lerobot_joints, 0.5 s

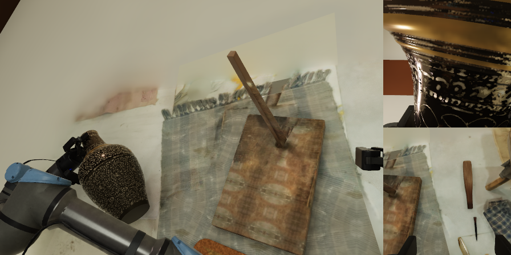R joints -74 -55 -111 -78 84 15, 378 -279 447, 47 0 -88, 0 -100 -1, 88. L joints -15 -150 -57 -155 25 270, 523 695 133, 74 -67 0, -2 -2 -100, 87. Camera 153 -188 982, 40 45 -80, 21 -90 -39
{"right_j1.pos": -73.7, "right_j2.pos": -55.1, "right_j3.pos": -110.9, "right_j4.pos": -77.7, "right_j5.pos": 83.9, "right_j6.pos": 14.7, "right_grip.pos": 100, "left_j1.pos": -15.5, "left_j2.pos": -150.0, "left_j3.pos": -57.4, "left_j4.pos": -154.8, "left_j5.pos": 24.9, "left_j6.pos": 270.3, "left_grip.pos": 100}

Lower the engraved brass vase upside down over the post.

{"right_j1.pos": -73.7, "right_j2.pos": -55.1, "right_j3.pos": -110.9, "right_j4.pos": -77.7, "right_j5.pos": 83.9, "right_j6.pos": 14.7, "right_grip.pos": 100, "left_j1.pos": -15.3, "left_j2.pos": -149.6, "left_j3.pos": -58.3, "left_j4.pos": -154.2, "left_j5.pos": 25.1, "left_j6.pos": 268.0, "left_grip.pos": 100}
